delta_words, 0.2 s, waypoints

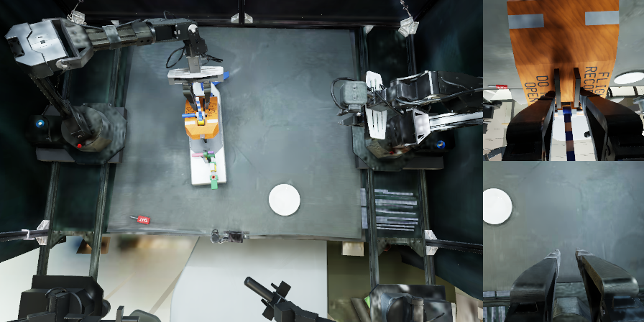R 252 706 238, -48 88 1, 3 0 100, 17. L -120 825 313, 5 78 -62, 100 -1 8, 24. Camera 963, 0 98 18, 100 0 0

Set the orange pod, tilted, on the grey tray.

R right 0 close 1 L left 1 down 4 near 2 tipaway 4 close 24
